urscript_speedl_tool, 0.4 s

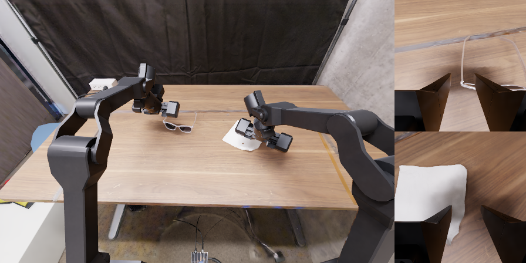R 248 489 415, 31 86 40, 82 -4 -57, 45. L -161 453 543, 12 84 52, 97 -1 -22, 34. Camera 540, -1 73 69, 100 1 0

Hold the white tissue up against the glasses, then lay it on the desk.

speedl(in_tool([-0.001, -0.016, 0.071, -0.06, -0.07, 0.11]), a=5) # right
rq_move(122) # right
speedl(in_tool([0.003, 0.004, 0.088, -0.01, 0.00, 0.02]), a=5) # left
rq_move(151) # left
